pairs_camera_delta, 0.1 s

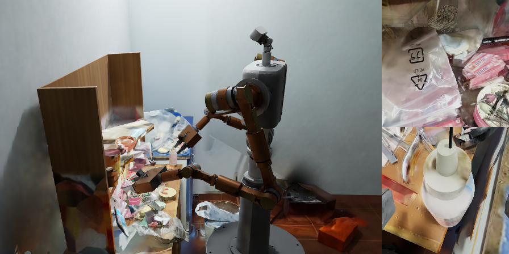R -80 129 2060, -70 72 2, -31 -32 90, 68. L -260 249 1563, -87 23 44, 36 -31 88, 84. Camera 920, 0 -94 -34

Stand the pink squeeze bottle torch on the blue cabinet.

R: position x=-12 y=+16 z=+3 rotation rx=+0.0 ry=-0.2 rz=+0.3 grip=-1 | L: position x=+0 y=+0 z=+0 rotation rx=+0.0 ry=+0.0 rz=+0.1
